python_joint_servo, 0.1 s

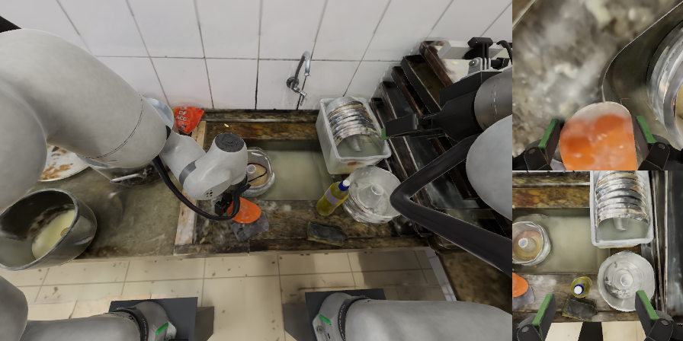R joints -3 -63 -8 -160 -3 126 -6, 351 -337 541, 49 1 -87, 2 -100 0, 91. L joints 2 22 -30 -144 29 156 -105, 365 44 137, -6 4 -100, 80 -60 -7, 87. Camera 73 1 864, 51 -6 -86, -4 -100 5
right.servo_j([-0.044, -1.103, -0.143, -2.789, -0.060, 2.204, -0.099])
right.gripper.move(0.091)
left.servo_j([0.036, 0.382, -0.519, -2.513, 0.511, 2.728, -1.834])
left.gripper.move(0.087)

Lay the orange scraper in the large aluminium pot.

left.servo_j([0.031, 0.379, -0.518, -2.513, 0.511, 2.722, -1.838])
left.gripper.move(0.076)
